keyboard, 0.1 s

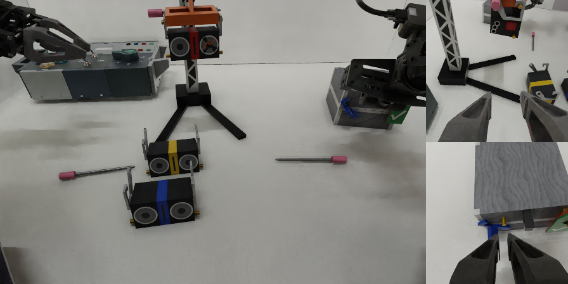R 282 234 424, 7 67 73, 96 14 -23, 7. L -229 138 443, 92 36 15, 15 0 -99, 29. Camera 315, -1 61 79, 100 2 0

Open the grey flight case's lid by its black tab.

R> d3 r3 k3 j1 z6
